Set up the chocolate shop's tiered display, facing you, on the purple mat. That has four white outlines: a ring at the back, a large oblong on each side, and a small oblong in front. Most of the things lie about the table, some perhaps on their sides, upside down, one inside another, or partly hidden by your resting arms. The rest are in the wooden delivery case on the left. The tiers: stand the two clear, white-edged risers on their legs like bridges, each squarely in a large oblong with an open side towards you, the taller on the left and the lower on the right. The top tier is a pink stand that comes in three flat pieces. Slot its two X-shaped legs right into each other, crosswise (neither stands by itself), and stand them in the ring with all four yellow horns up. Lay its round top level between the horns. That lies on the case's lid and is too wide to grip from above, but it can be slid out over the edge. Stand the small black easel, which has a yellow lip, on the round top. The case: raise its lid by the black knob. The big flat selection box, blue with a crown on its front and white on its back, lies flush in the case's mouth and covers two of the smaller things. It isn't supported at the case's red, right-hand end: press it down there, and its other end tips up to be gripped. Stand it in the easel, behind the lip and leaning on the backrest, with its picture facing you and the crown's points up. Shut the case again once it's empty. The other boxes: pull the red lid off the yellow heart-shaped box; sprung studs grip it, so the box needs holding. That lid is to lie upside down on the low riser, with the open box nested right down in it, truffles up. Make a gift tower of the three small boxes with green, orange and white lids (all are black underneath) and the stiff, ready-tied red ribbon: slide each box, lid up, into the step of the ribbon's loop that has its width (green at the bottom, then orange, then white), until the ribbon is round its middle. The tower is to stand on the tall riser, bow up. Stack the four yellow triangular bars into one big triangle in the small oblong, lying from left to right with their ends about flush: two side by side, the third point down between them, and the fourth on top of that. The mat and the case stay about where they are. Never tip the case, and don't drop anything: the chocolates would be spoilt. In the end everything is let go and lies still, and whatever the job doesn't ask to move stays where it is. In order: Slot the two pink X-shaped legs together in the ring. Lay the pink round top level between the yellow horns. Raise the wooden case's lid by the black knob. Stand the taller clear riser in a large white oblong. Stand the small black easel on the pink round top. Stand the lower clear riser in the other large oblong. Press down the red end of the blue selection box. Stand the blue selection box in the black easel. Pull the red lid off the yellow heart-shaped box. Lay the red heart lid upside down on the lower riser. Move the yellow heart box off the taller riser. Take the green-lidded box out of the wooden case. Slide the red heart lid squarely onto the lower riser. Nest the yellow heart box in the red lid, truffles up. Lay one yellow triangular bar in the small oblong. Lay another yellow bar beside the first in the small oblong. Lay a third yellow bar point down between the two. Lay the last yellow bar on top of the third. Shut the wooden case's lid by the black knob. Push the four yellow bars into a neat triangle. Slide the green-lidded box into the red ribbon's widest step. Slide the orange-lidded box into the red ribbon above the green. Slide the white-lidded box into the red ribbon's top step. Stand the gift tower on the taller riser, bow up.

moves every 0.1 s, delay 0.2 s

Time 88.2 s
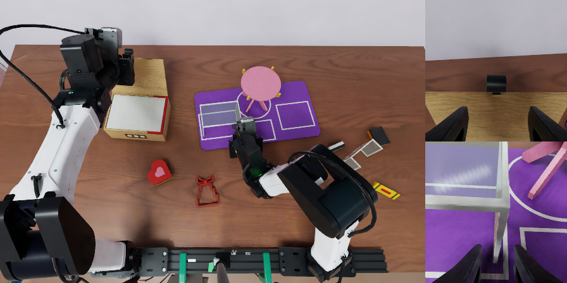C569 R524692334491551586599495514025 L444637361508552585600499491045

R503479481502501503500
R503481475
R504483472
R505484472
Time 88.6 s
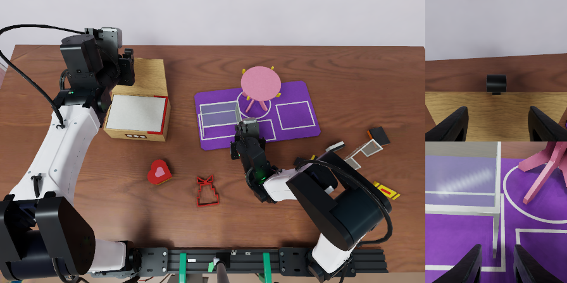C569 R525686331489548587599497514025 L444637361508552585600499491045

R505488479
R505492487501503500500
R512498491494500496500
R518502491488496491500
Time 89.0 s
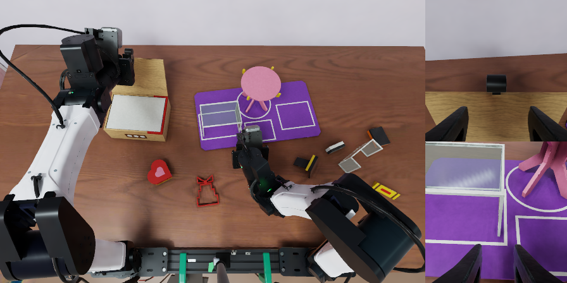C569 R525681323488548587599498515025 L444637361508552585600499491045

R518498494486492491535
R516495498486489492535
R511493501486487492516
R507489503487485493500
